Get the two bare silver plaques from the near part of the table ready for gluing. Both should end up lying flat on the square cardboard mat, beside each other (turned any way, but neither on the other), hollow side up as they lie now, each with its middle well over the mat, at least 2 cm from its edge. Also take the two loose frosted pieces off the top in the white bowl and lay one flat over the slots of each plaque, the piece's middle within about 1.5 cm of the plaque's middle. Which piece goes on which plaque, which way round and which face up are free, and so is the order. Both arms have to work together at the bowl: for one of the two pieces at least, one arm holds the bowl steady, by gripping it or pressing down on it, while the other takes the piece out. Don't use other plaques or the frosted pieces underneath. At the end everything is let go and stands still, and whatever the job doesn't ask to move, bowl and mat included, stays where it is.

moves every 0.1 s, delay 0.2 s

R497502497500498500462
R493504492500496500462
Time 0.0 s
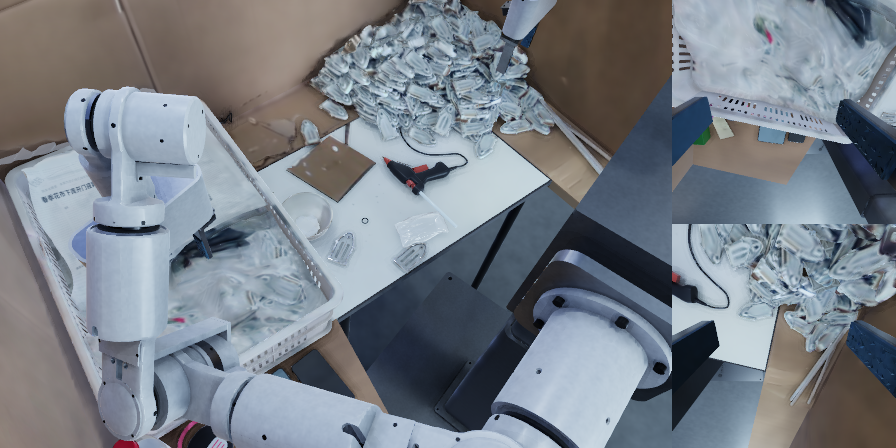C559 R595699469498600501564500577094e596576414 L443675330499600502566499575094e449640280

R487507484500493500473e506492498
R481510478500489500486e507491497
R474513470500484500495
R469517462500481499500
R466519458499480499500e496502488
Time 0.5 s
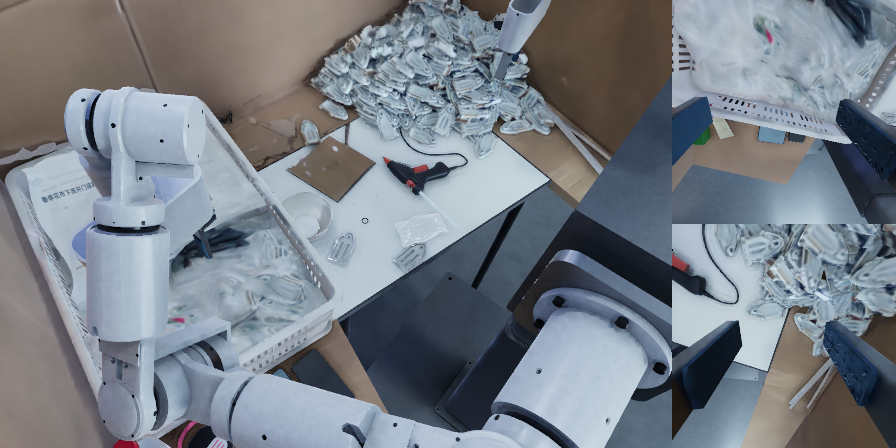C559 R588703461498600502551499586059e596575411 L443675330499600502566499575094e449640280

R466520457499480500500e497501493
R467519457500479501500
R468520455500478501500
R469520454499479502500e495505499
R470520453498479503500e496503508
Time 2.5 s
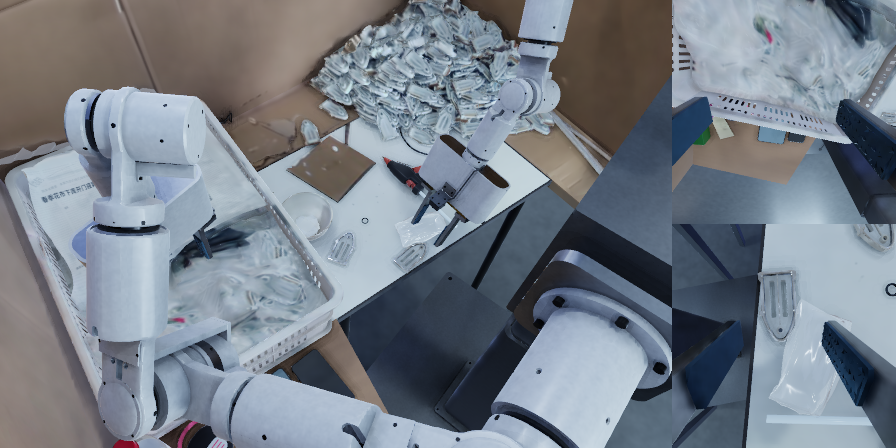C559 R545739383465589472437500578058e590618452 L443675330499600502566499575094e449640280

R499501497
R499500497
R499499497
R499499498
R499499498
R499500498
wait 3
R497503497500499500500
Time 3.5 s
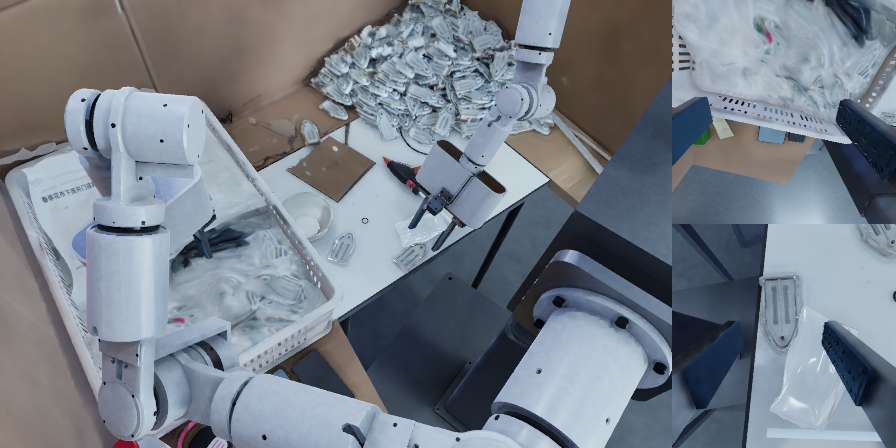C559 R544740383465589472437500578058e588620450 L443675330499600502566499575094e449640280

R494506493
R489512488500497500500
R485517485500496500500
R489517487
R494515491
R497511495
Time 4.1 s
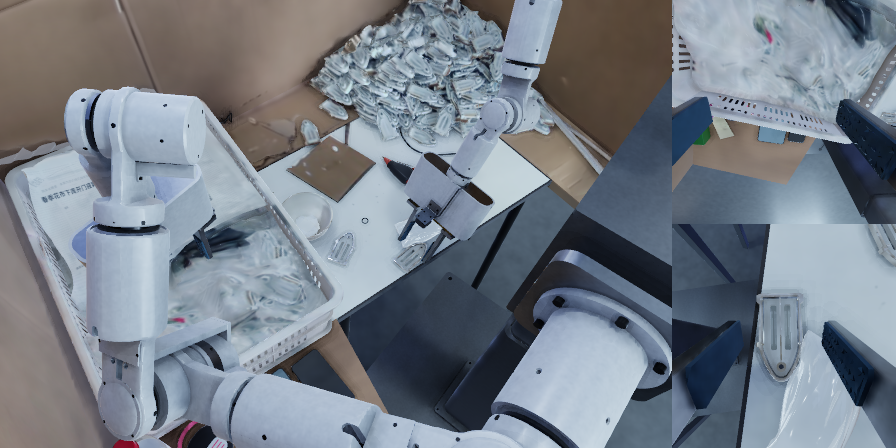C559 R538746377466589471434500575058e585624445 L443675330499600502566499575094e449640280

R498507497
R499503499500499500472
R500501500500499500472
R500500500500500500482
R500500500500500500493
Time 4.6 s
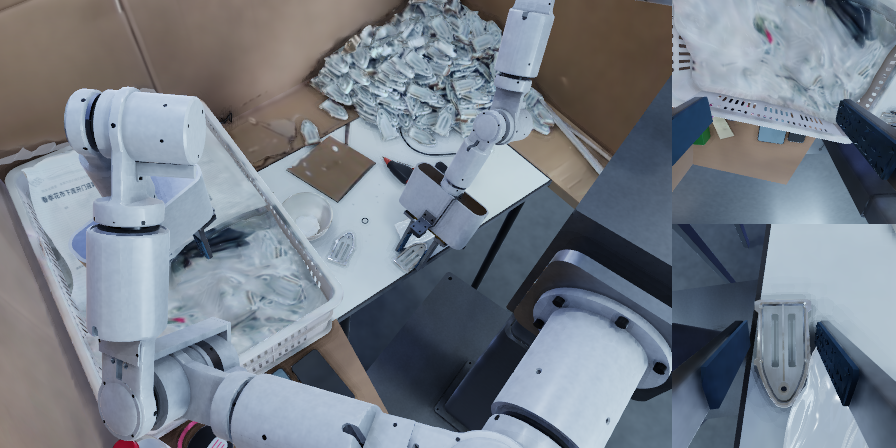C559 R537750376466589470434500575042e583627443 L443675330499600502566499575094e449640280

R500500500500500500493
R499500500500500500493
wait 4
R500494500 L502502505500503501460
R500488500 L505504510500505502460
R495479508500502500490 L510508521500511504460
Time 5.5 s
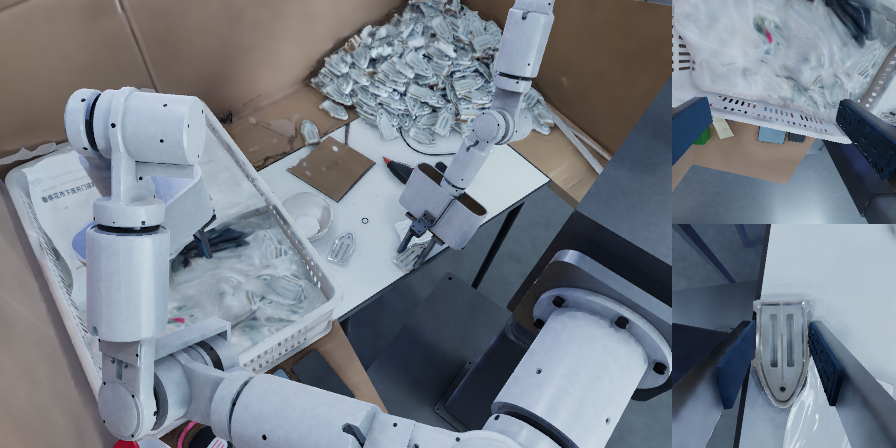C559 R537749376466589470434500575037e584625443 L443675330498600502567500574084e449640282

R491472515500504500490 L515512531500517505460e504498514
R479478532500508501504 L521516542501521506460e508500521
R470487546500511501500 L523518548501524508460
R467495554500513500490 L525519551501526509469
R466498555500513500490 L525519550501526509482
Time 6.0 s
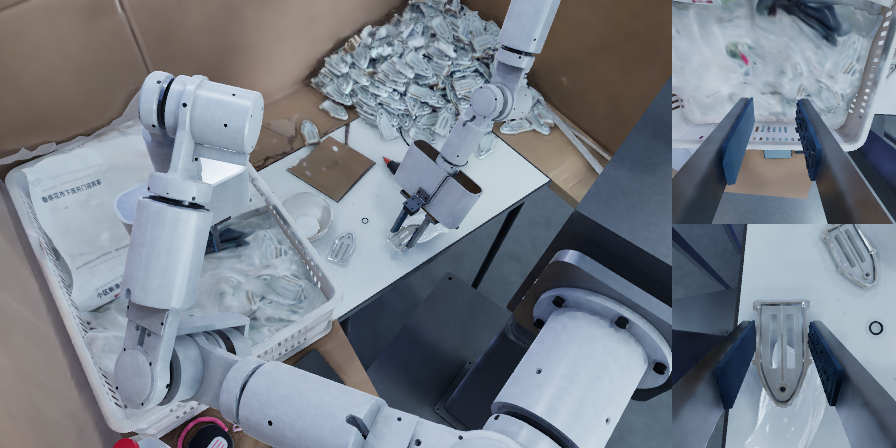C559 R530739388463589474441500581037e586615444 L452682348489599505587507548017e454642291

R465499555500513500504 L525519551500526508500e525517536
R465499554500513500500 L525519551500526508500e528520536
R465499554500512500490 L527522549501526510500
R466499553500512500490 L527523547502526512500
R469500548500511500504 L527527538502525517500e525529517
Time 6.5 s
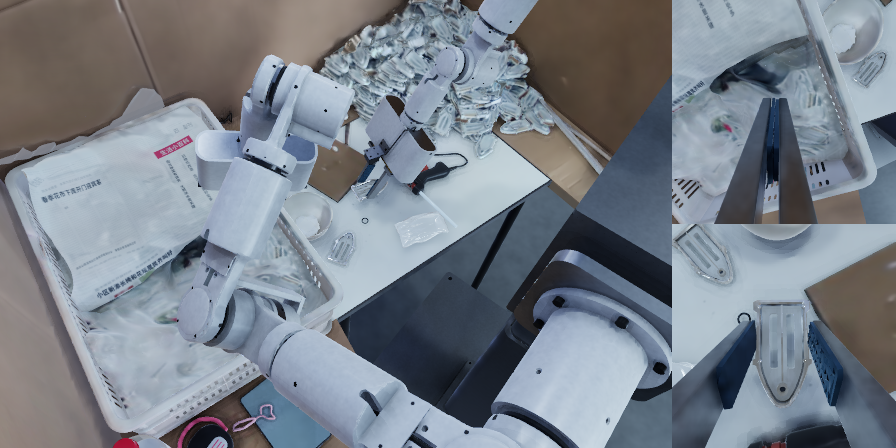C559 R512739419458589483463500593037e586613443 L466693375477596515597523501000e466651306

R472500543500510500500 L527531530504524521500e531548512
R477503535500508500490 L528536517506521525500
R480505530500507500490 L526538506507519529500
R485510523500505500504 L525540498509516530500e613622455
R489513517501503500500 L524542492510514532500e626609426
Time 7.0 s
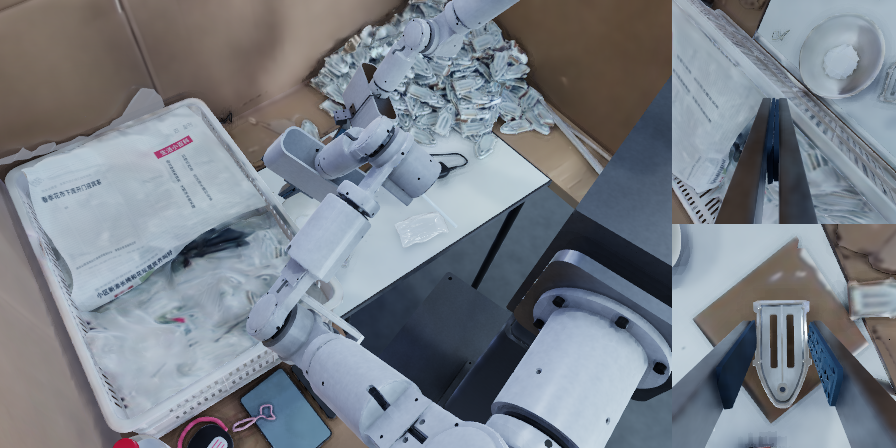C559 R498739442456589492482500598037e582619437 L478708389452579537573560467000e487677305

R494517510500502500490 L517541486511511531500e600582415
R497519506 L510540483511508530500e564554414
R500516502500501500504 L503533485508505521500e528527437
R500510501 L497523492506502512500
R500505500500500500490 L495513496505500507500
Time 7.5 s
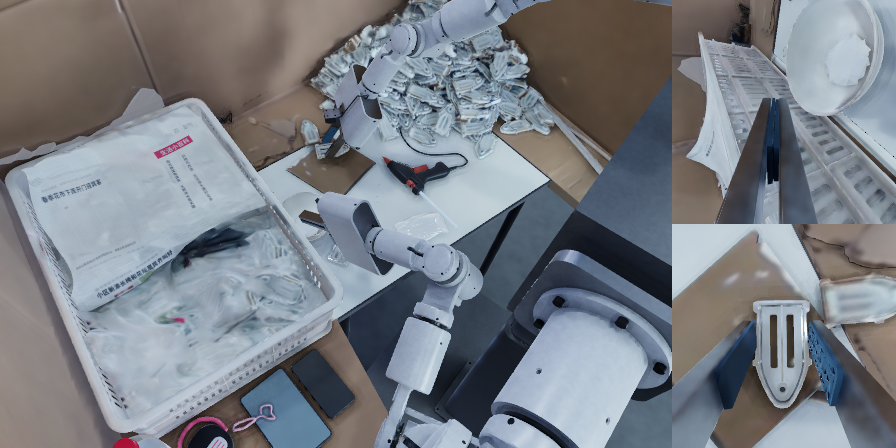C559 R495747447455589493485499599037e581629436 L484727385432543559533590472000e521712279

L496508497503500505500
R500500500500500500504 L498503499e513503492
Le515502495
R499499500500500500490
hold
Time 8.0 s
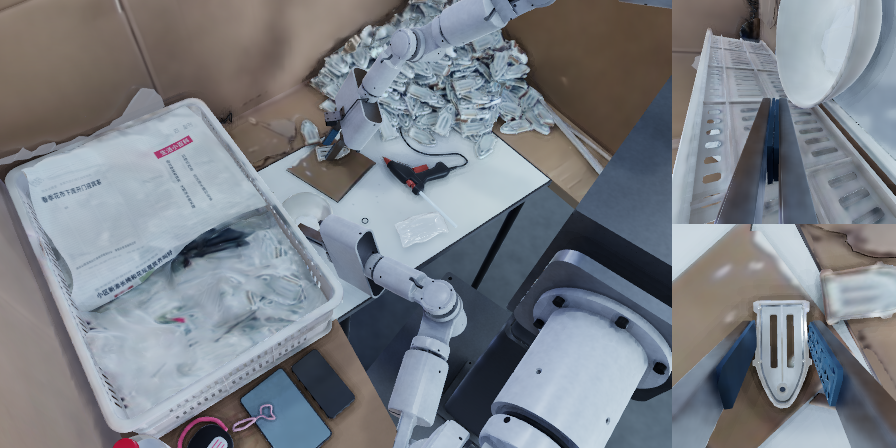C559 R495748447455589494485499599037e581631436 L482731384429535561526594478000e522714270

R500500500500500500504
hold
R500500500500500500490
R500500500500500500517
R500500500500500500517
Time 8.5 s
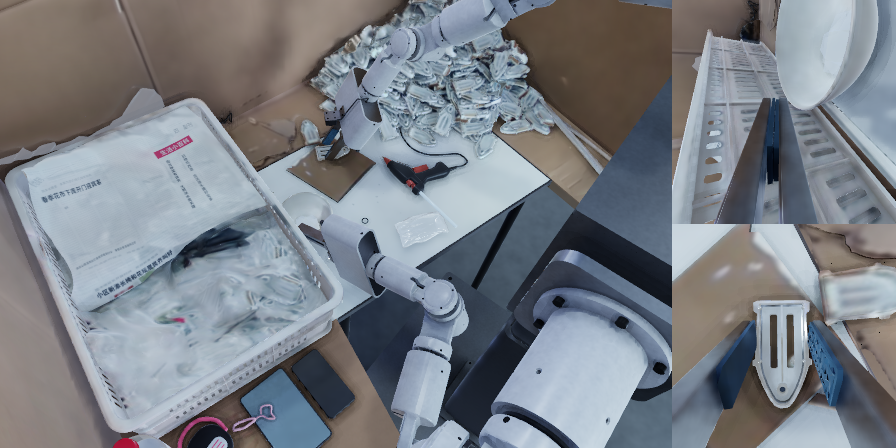C559 R495748447455589494485499599037e581631436 L482731384429535561526594478000e524714270

R500500500500500500510
hold
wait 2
R500494500
R500488500
R498476494500498500486 Le518501496
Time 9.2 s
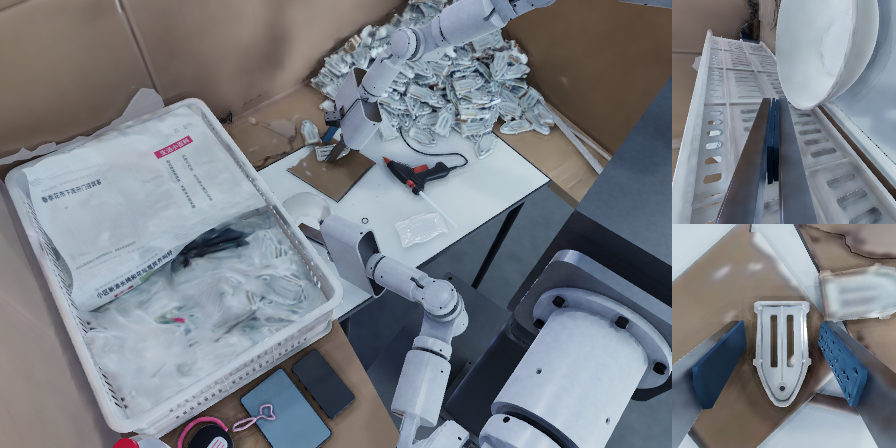C559 R495748447455589494485499599053e581629436 L482731384429535561526594478000e524714269

R497467487499496501486 Le523502495
R493469469498489504493
R491476454497483505500
R489483446497481505500
R488488444497480506500 Le521500497
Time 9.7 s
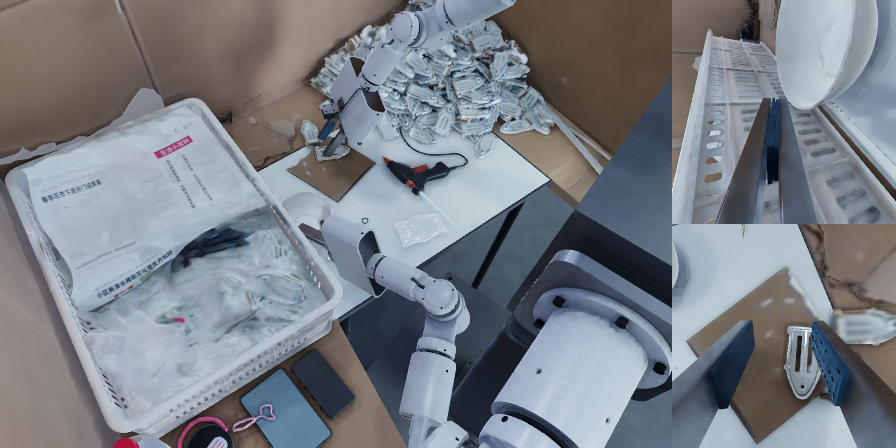C559 R492734435453587484470501595040e581621435 L482730384429534561526594478000e529715269

R490491444497481506500 Le521500497
R491491448497482505500
R491497454497485504500 L500504500
R491503460497487504500 L502507500
R493515470498491502500 L503509500
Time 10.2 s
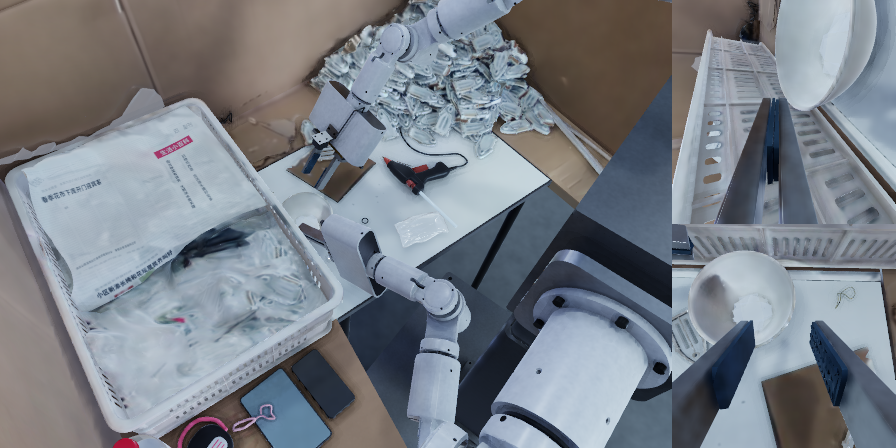C559 R486729408453581464439500580040e579625432 L482731384429535561527594478000e533715268

R493525479499495501500 L503509500
R495527486 L502507500e512500498
R497525491 L501506500e512500498
R498518495 L501505500
R499512497 L500503500
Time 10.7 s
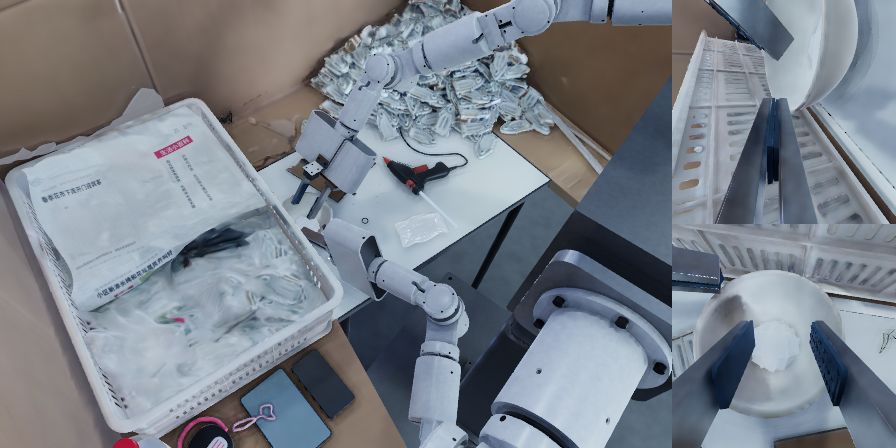C559 R482738398455579459432499574040e577639426 L483734384429534561526594478000e533715267

R499505499
R501502499
hold
hold
hold
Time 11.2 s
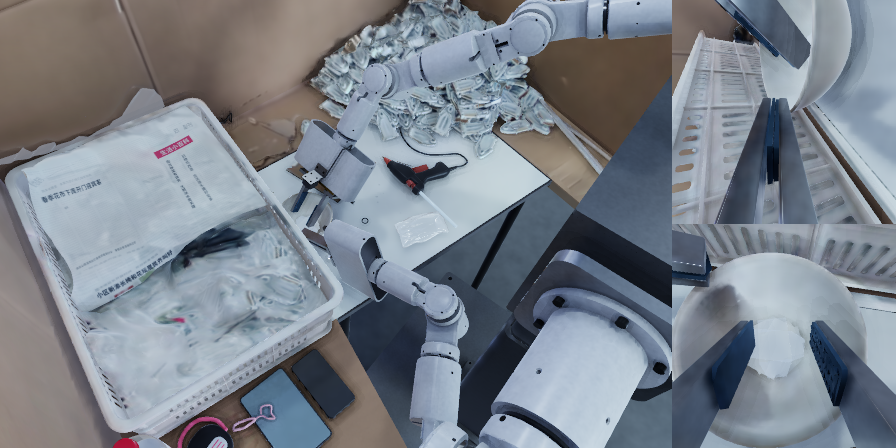C559 R482743397455579458432500573040e578646424 L483735384429534561526594478000e534715267

hold
hold
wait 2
R500504497500499500500 L500502500
R499508495500498500500 L500503500
R500511493500497500500 L500502500
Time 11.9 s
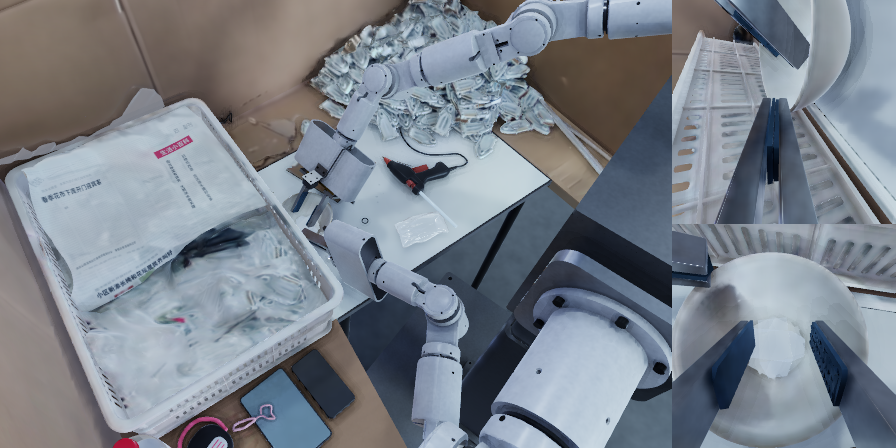C559 R481743397455579458432499573040e578648423 L483736384429534561526594478000e535715267

R501512492 L500502500
R502510494
R500506497
R500503499
R500502499
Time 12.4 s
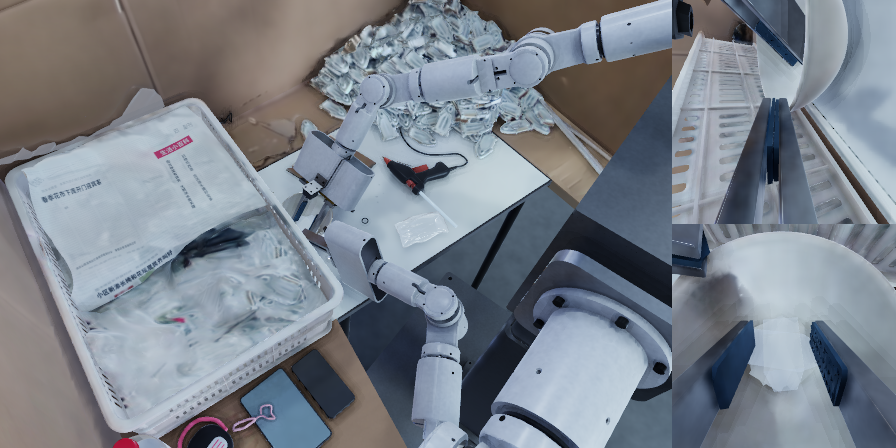C559 R481748395456579458430499571040e580659419 L483736384429534561526594478000e535715267

hold
hold
R500501499500499499480
R500501499500499499480
R500500500500499499489
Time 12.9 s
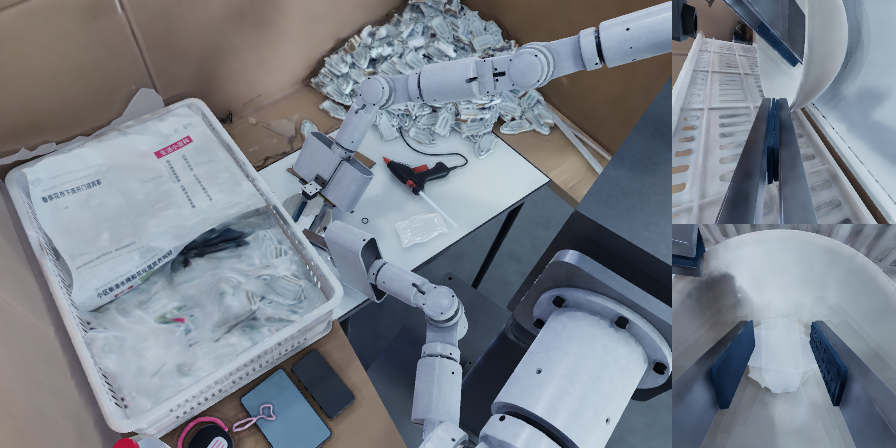C559 R481748394456579458430499571031e580659418 L483736384429534561526594478000e535715267

R500501500500499500495
R500501500499499500495
hold
R500500500500500499506
hold
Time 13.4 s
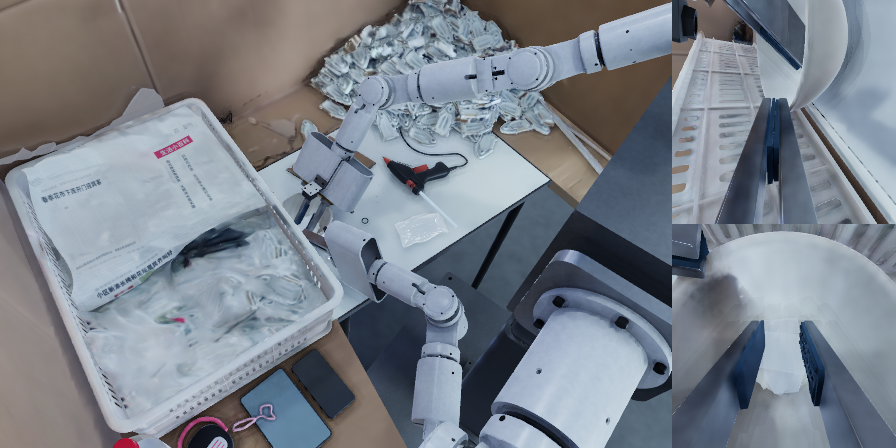C559 R481748394456579457429499571025e579659417 L483736384429534561526594478000e535715267

hold
hold
hold
hold
R501495501
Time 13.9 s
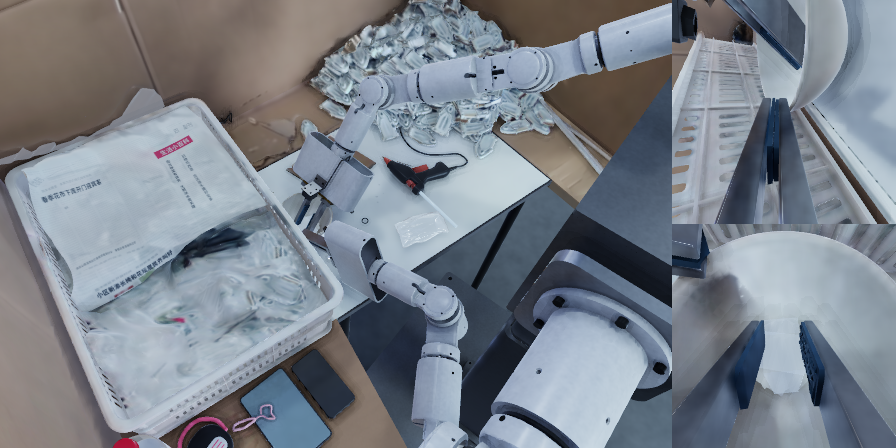C559 R481748394456579457429500571025e579657418 L483736384429534561526594478000e535715267

R502489502
R503477505
R505469509e497437544
R508463526501506500500e504438542
R510465535501510500500
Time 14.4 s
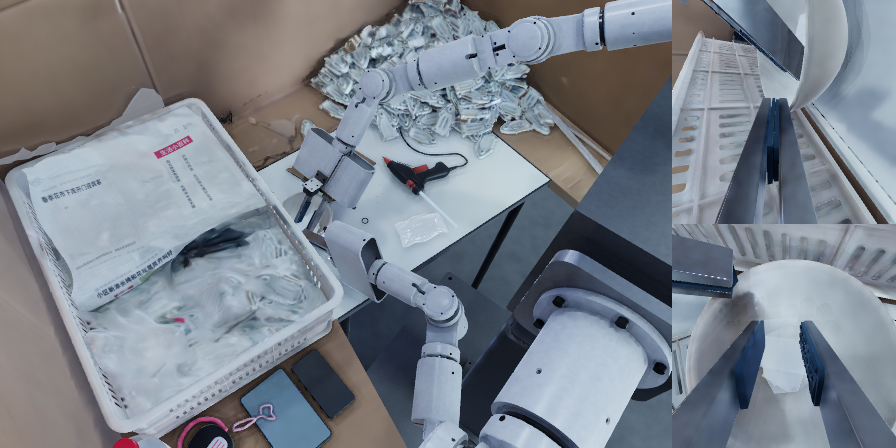C559 R483742394457579456429501570025e579648426 L483736384429534561526594478000e535715267

R508481550502516499500
R508497557502520498500
R509504558502520498500 L500492500
R509505557501520498500 L500483500
R508504552501518498500 L504473502496500495500
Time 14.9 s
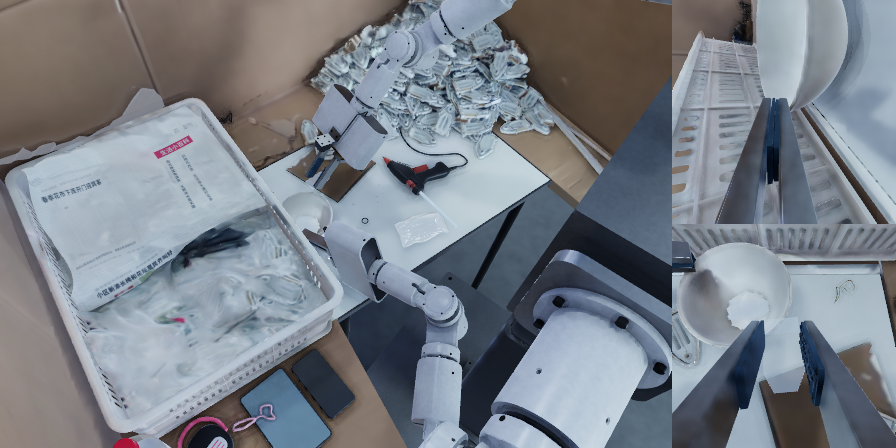C559 R489733419449581472453500588025e584626444 L483736384429534561526594478000e537714269

R507504545501516498500 L507467503493500490500
R506507536501513498500 L507458504491498482500
R505510530501510499500 L505453502488496477500
R503513521501507499500 L497449497492492475500e423467579
R502516516500506499500 L485448489493490477500e409452572
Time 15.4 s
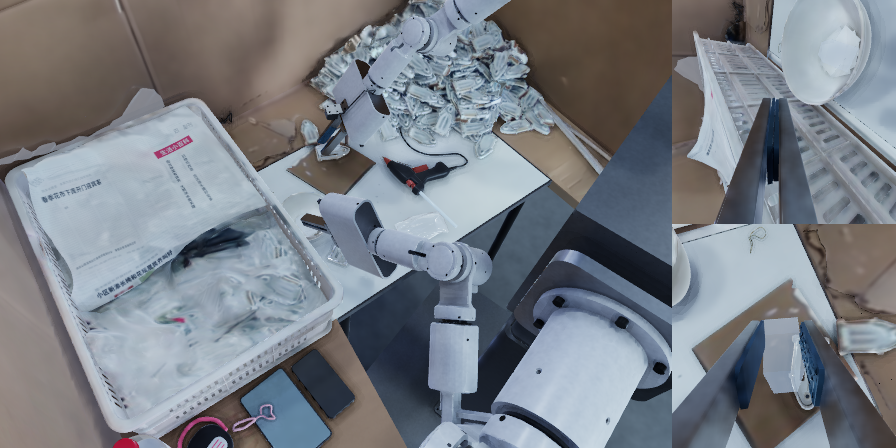C559 R493736441446583488478500598025e588624449 L486717385439559552548580465000e536706286

R501518508500503500500 L480450488494490479500
R501520503500502500500 L480454488495491481500
R500515501 L484464490496493485500
R500510499 L488471492498494488500
R500504499 L493482495498496491500
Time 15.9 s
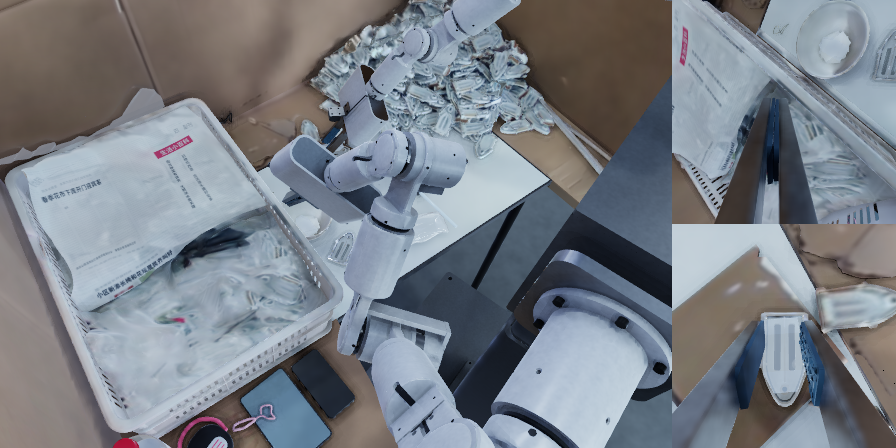C559 R495746447447584493485499599025e588630450 L477694378458584534580552469000e505685314

L495488497499498495500e481482503
L497495498e487491500
L498498499
hold
hold
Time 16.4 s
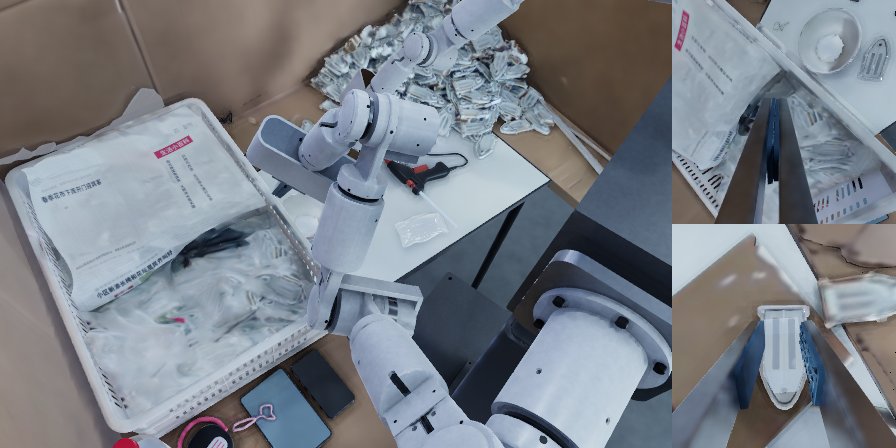C559 R495747447447584492485500599025e588632450 L475689377465588531585544472000e497675318

hold
R500500499500500500517 L498499497499499499540
R500500500500500500517 L495498493499498498540
R500494500500500500510 L490495485499495497540e481492494
R500488500 L485493478498493495540e474489492
R503478490500502500540 L479491470497492493540
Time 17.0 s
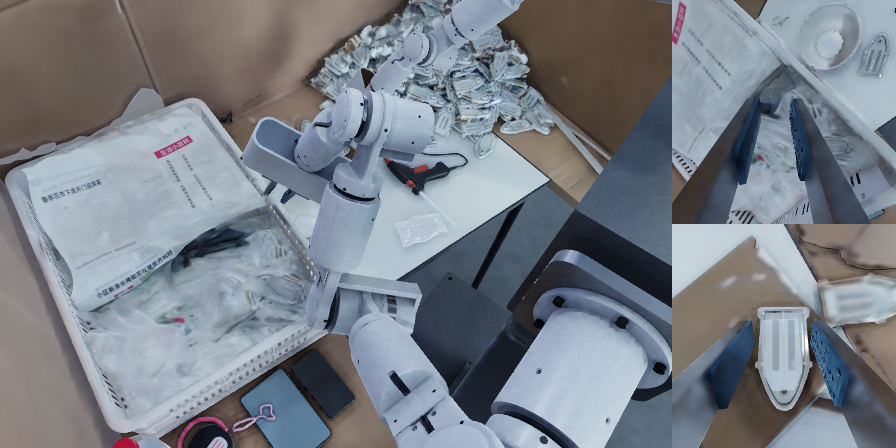C559 R494746447446584493485499599041e588629450 L473688374467590528588540475035e492673317

R506472480500505500540 L476490464497489492540
R511478462500510500540 L475489463497489492532e444473469
R515487447500514500529 L474488462497490492519
R518493439500515500515 L474488461497489491506
R518494439501515501500 L475488462497489491500e462475466
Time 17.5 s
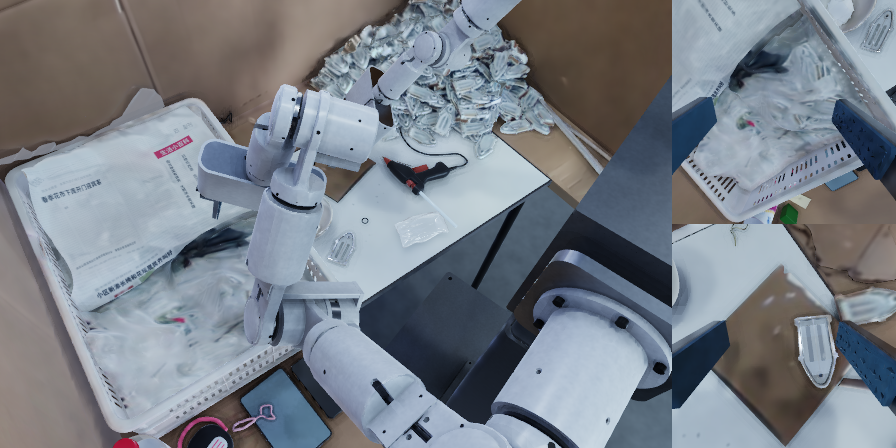C559 R498736431446584500500500600092e585617443 L460683355476595517596526490093e474663308

R519495437501515500500 L475488463497489492500
R519495437500515500500 L476489465497490492500
R518496442500514500500e488505457 L480491470498491493500
R517497446500513500500e490523477 L483492474498492494500
R514501454500512500500 L487494480498494496500e484483475
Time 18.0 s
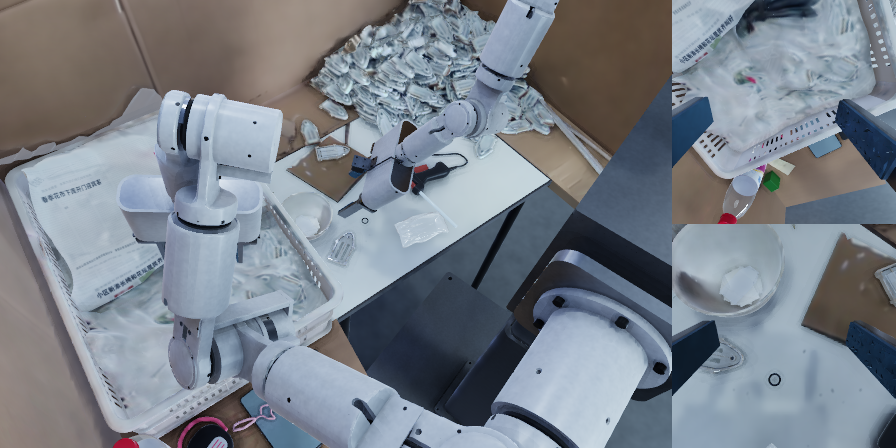C559 R506733402447584515526500597094e578613423 L449678339488599509599512507093e459654295

R511505460500511499500 L489495484499495497500e485483475
R503513474499508499500e499572507 L492497489499497498500
R498520486499505499500 L495498494
R496515496 L498499498e492489486
R498510499 Le491486483
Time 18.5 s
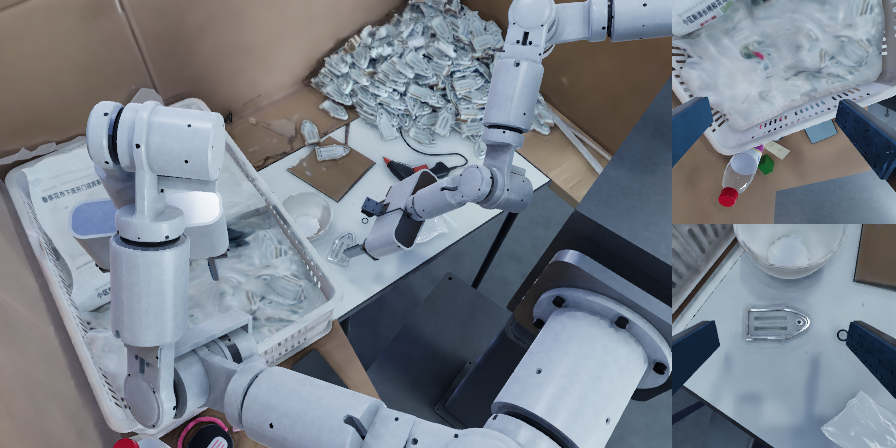C559 R509737382451583525543499590094e575638419 L443675330493600505599506516093e451647284

R498504500
Re502508502
Re502506503
hold
hold
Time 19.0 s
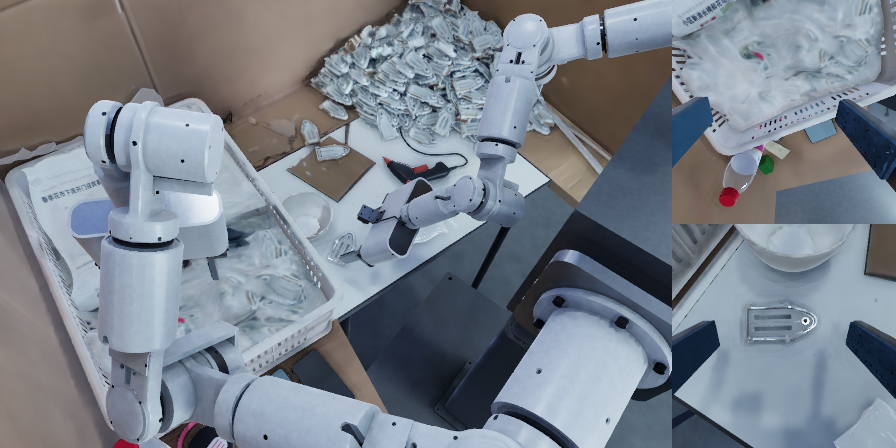C559 R509739382451584524544499590094e576646419 L443675330493600506599506516093e450644280

hold
R497504501
R495509502
R491516503500499500500
R488521505500498500500e505520501
R489519504499498500500e506521501
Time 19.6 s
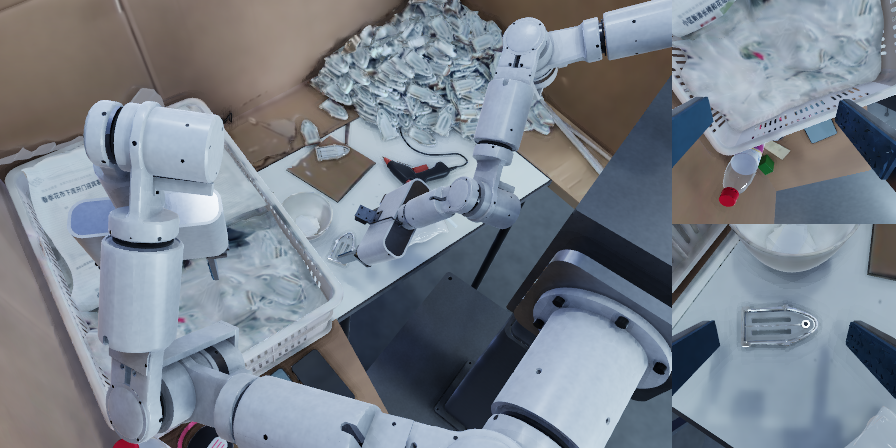C559 R507742383451584524544499590094e576648419 L443675330493600506599506516093e450644280

R492516503
R495510502
R497505501
R499502500500499500477
R500501500500499500477e502505501
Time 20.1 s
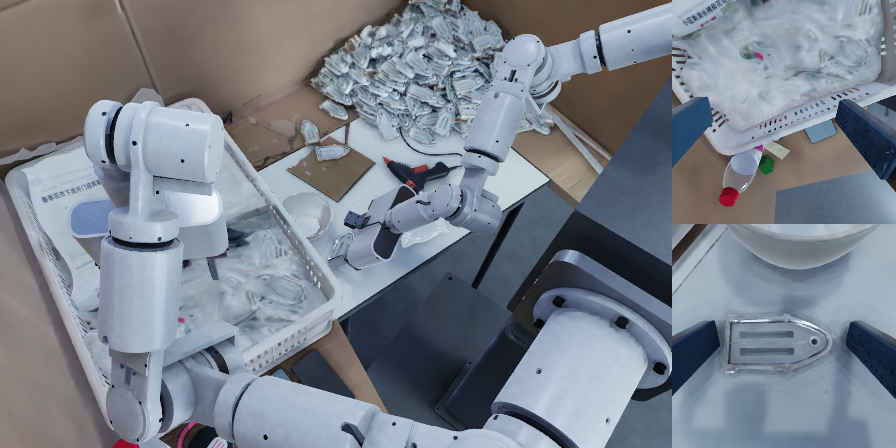C559 R502750385451584523542500591094e578655418 L443675330493600506599506516093e450644280

R500500500500500500487e502505501
R500500500500500500494
R500500500500500500494
R500500500500500500494
R500500500500500500504
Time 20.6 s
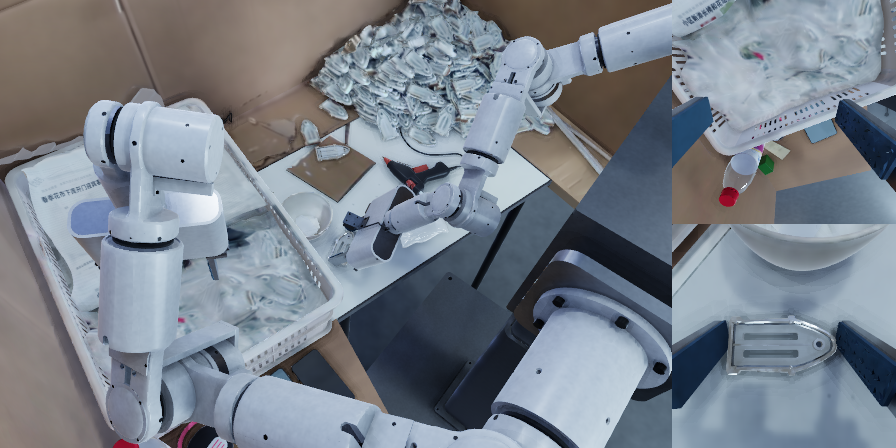C559 R502750385450584523541500591077e578656419 L443675330493600506599506516093e450644280

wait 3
R502495500
R503490499
R509481505
R516473511
R523476531501503500500
R528482546501505500500
R515489556501513500500
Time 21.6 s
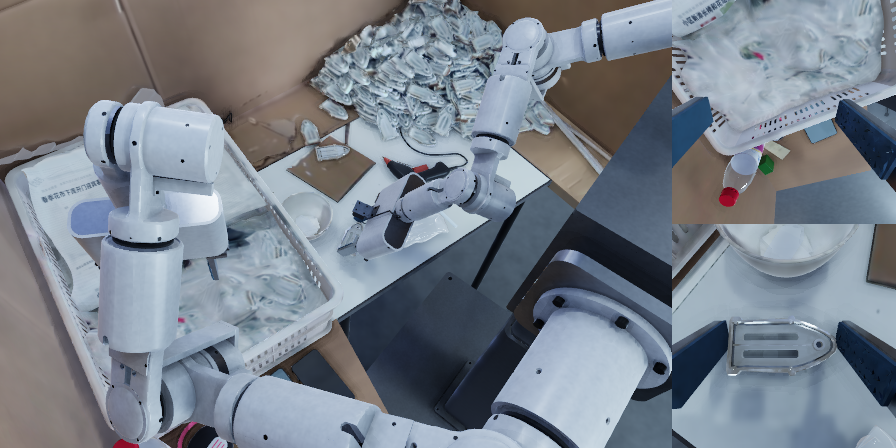C559 R509740389451584523542500591077e579650427 L443675330493600506599506516093e450644280

R501494557500520500500
R492499552500523500500e498487502
R487502548500525500500e494487491
R485501540500522500500
R487503535500520500500
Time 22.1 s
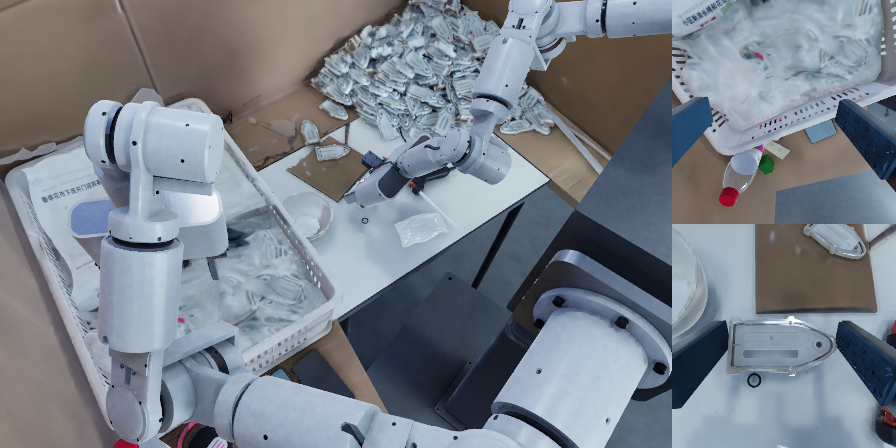C559 R511737418462584540571499570077e581645436 L443675330493600506599506516093e450644280

R490506529500517500500
R491508524500514500500e494497482
R493511518500511500500e494497482
R493511514500508501500
R497516508499505500500
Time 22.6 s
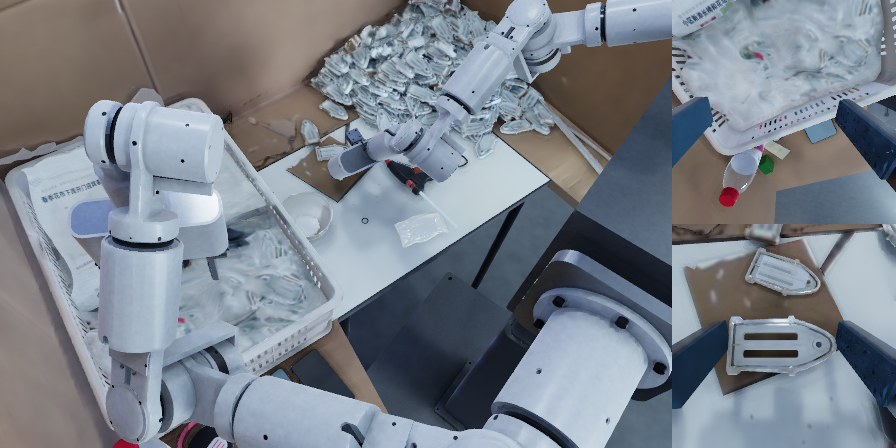C559 R506741434475583549589500546078e578646429 L443675330493600506599506516093e450644280

R499518504499503500500
R499514501
R499510499e499503491
R500505499e498499493
hold
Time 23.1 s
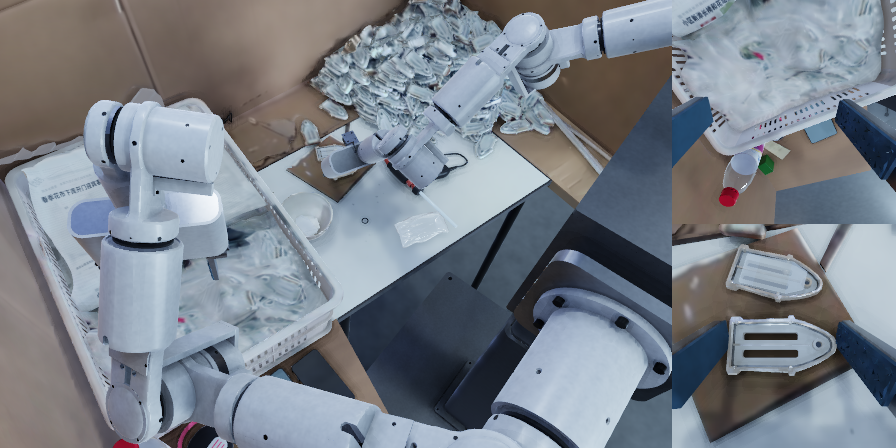C559 R505748436477584550591500541078e577650424 L443675330493600506599506516093e450644280

hold
hold
hold
R500499500500500500517
R500500501500500500517
R500500500500500500510
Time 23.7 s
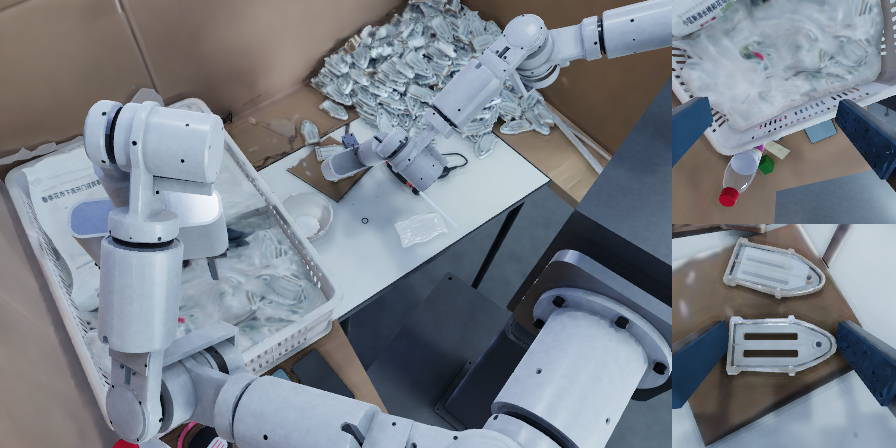C559 R505748436477584550591500541084e577649423 L443675330493600506599506516093e450644280

hold
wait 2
R500494500
R500488500
R497476495501497500460
R495467489501493500460
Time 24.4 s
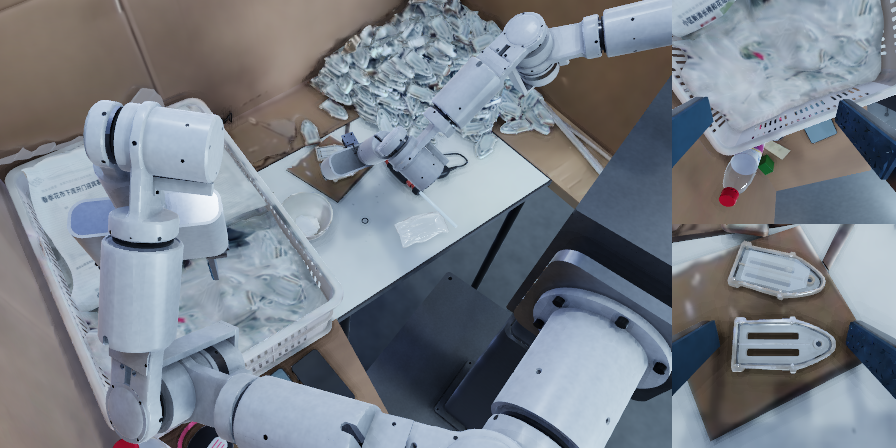C559 R505746436477584550591500542094e577646424 L443675330493600506599506516093e450644280

R489470475501484501460
R483476463502476502471
R481483456502472503484
R480488455502472503494
R481490457502473502500
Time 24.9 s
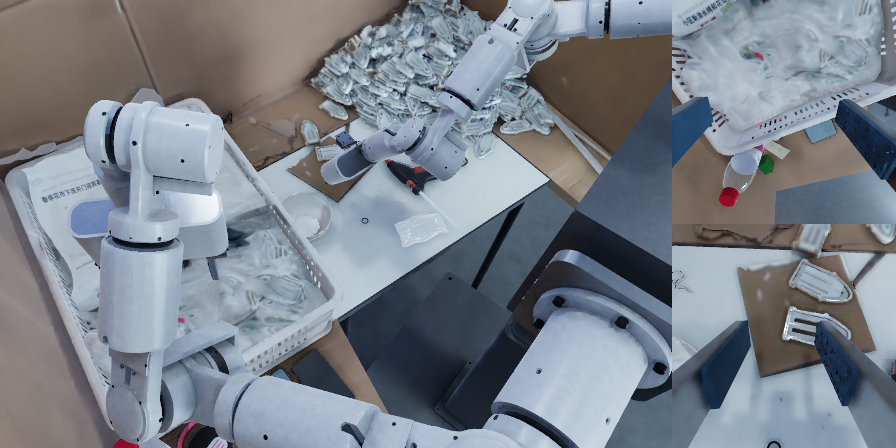C559 R498733420460582541572501569044e576637427 L443675330493600506599506516093e450644280

R482490457502473502500
R484496462502477502500
R485501468501481502500
R486513478500486502500
R487523487501491501500
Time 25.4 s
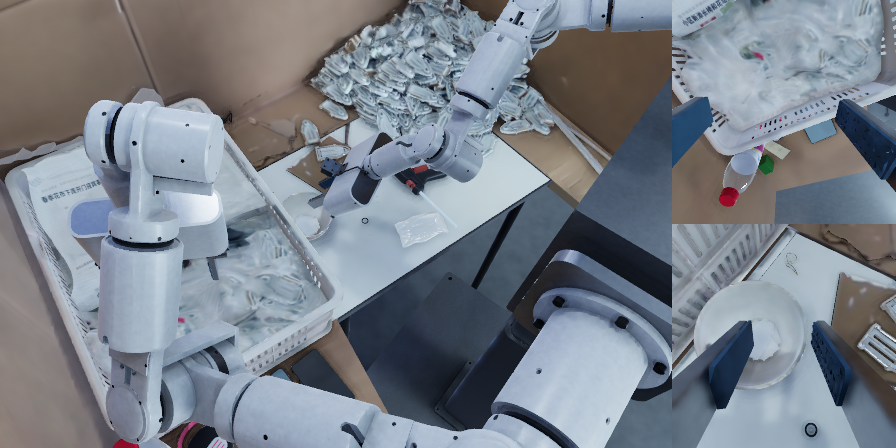C559 R488730399443579521534500594042e576636426 L443675330493600506599506516093e450644280

R491526494501496500500
R493525498
R496518501e503521498
R498511499e503516501
R499505500
